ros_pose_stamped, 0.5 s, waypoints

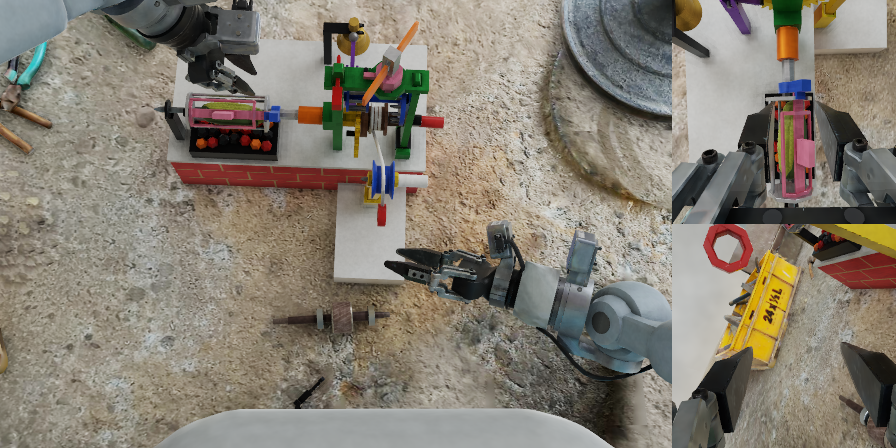R 318 -71 227, 31 93 -21, 46 -34 -82, 59. L 527 118 323, 0 -40 -92, -100 5 -2, 27. Camera 104 12 1201, 26 0 -97, -1 -100 0
right_pose: {position: {x: 0.3178, y: -0.0710, z: 0.2268}, orientation: {x: -0.771, y: -0.099, z: -0.272, w: 0.567}}
right_gripper: {position: 0.0594}
left_pose: {position: {x: 0.5270, y: 0.1177, z: 0.3235}, orientation: {x: 0.674, y: -0.711, z: 0.146, w: 0.140}}
left_gripper: {position: 0.0272}

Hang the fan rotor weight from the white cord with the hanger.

right_pose: {position: {x: 0.2659, y: -0.0284, z: 0.1841}, orientation: {x: -0.883, y: 0.069, z: -0.118, w: 0.449}}
right_gripper: {position: 0.0604}
left_pose: {position: {x: 0.5270, y: 0.1176, z: 0.3235}, orientation: {x: 0.674, y: -0.710, z: 0.146, w: 0.140}}
left_gripper: {position: 0.0280}
